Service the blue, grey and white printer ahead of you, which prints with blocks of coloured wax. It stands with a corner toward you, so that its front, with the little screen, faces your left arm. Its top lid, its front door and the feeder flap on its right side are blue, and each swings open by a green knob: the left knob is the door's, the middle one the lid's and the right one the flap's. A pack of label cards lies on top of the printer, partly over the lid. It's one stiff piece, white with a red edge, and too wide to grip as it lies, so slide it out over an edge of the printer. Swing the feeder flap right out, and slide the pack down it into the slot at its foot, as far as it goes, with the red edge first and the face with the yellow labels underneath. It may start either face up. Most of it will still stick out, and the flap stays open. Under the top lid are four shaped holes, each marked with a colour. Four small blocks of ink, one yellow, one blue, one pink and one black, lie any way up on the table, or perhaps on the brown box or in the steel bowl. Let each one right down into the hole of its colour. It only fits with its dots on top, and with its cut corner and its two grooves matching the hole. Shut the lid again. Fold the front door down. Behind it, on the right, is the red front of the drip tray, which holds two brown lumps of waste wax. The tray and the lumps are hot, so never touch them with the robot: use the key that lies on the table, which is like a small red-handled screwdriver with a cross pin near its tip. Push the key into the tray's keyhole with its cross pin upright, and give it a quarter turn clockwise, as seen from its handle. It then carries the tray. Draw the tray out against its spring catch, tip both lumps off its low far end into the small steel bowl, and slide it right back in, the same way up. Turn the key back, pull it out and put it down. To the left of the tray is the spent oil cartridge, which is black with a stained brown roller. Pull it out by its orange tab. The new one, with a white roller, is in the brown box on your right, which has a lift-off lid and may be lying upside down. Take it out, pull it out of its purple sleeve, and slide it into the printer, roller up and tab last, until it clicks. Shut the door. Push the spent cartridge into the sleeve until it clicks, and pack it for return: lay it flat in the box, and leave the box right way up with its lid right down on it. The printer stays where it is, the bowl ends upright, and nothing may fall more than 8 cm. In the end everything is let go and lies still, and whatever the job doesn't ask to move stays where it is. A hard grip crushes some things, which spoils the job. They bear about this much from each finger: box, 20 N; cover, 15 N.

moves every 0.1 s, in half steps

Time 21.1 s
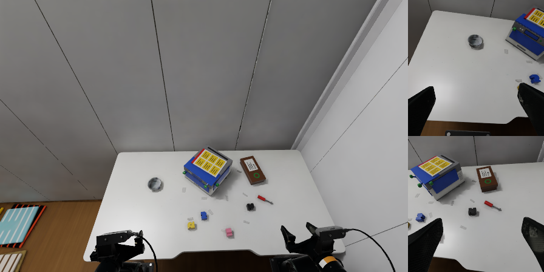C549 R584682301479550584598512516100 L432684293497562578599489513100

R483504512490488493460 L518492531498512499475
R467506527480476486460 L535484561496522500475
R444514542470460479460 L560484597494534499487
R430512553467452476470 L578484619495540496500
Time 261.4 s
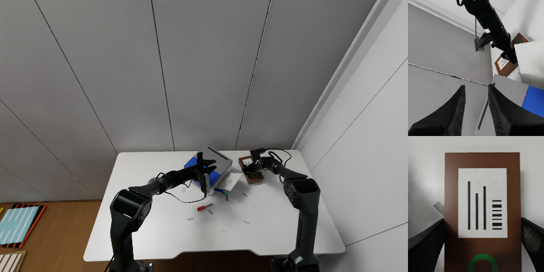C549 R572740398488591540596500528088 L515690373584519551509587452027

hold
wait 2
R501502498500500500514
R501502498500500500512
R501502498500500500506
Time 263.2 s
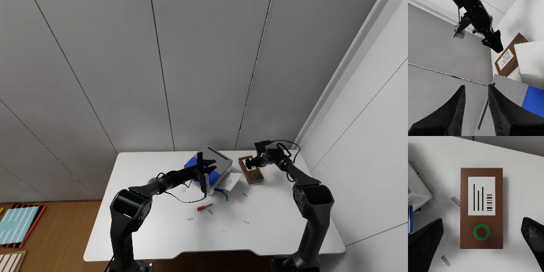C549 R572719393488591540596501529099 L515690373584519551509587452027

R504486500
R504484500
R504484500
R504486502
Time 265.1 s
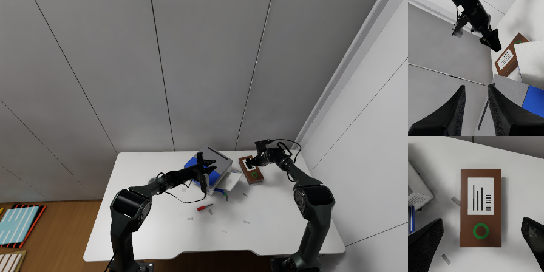C549 R572717393488591540596500529099 L515690373584519551509587452027

done
